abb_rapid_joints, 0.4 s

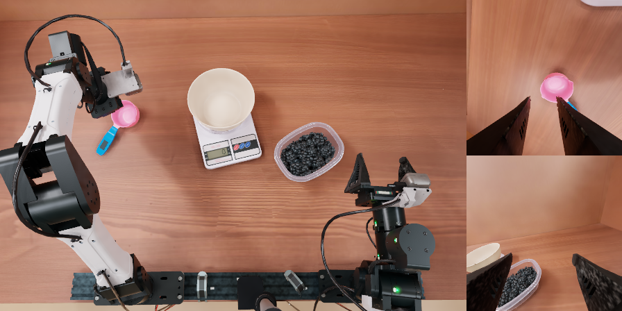R joints -5 1 1 -2 -5 11, 242 -263 207, 100 -3 -3, -3 -98 -18, 92. L joints 14 117 90 -47 11 83, 446 329 103, 32 -12 -94, -90 -35 -26, 42. Camera 28 24 902, 31 2 -95, -1 -100 -2
T_ROB_R: MoveAbsJ [-5.0,1.4,1.1,-1.7,-4.6,10.6], vmax, fine, tool0;
T_ROB_R: g_MoveTo 91.6;
T_ROB_L: MoveAbsJ [13.5,116.7,90.4,-47.4,11.1,82.5], vmax, fine, tool0;
T_ROB_L: g_MoveTo 41.7;

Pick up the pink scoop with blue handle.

T_ROB_L: MoveAbsJ [14.4,127.3,101.5,-53.8,12.1,91.9], vmax, fine, tool0;
T_ROB_L: g_MoveTo 41.2;
